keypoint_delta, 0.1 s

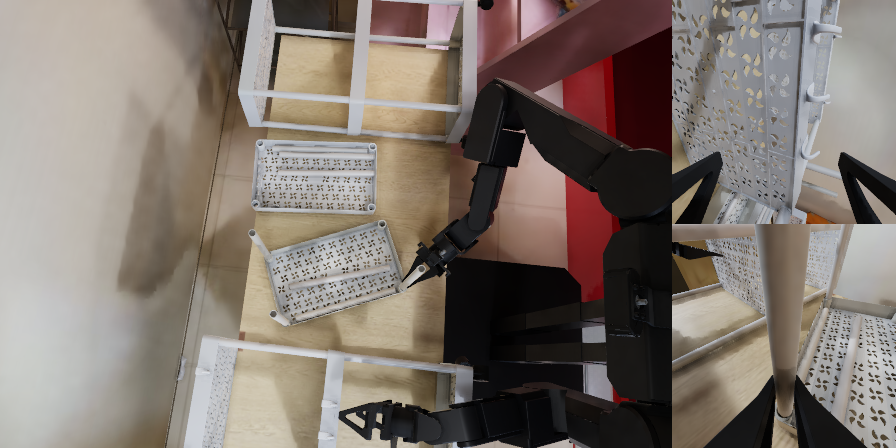R 179 1188 176, -73 29 -62, -64 0 76, 15. L 40 1095 -115, -92 38 10, -38 -92 3, 99. Camera 1285, 0 97 26, 100 0 0

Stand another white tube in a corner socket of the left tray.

R501506502490500510510500487 L500500500498496500502504500
